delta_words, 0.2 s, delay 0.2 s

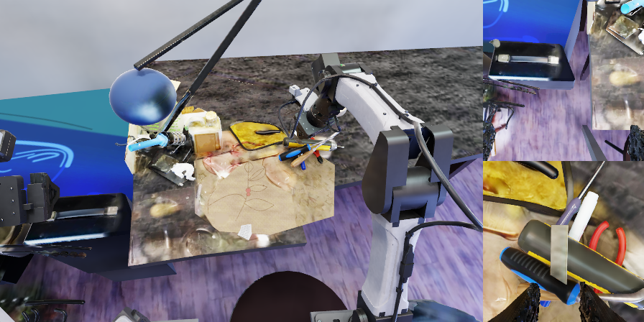R 178 615 486, -16 97 19, 87 4 49, 29. L -349 400 192, -11 83 55, 99 5 12, 94. Camera 709, 0 84 54, 100 0 0

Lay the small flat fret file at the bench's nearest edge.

R left 2 down 11 near 5 tipnear 2 ccw 1 tipleft 1 close 1 L right 6 up 4 tipaway 1 cw 1
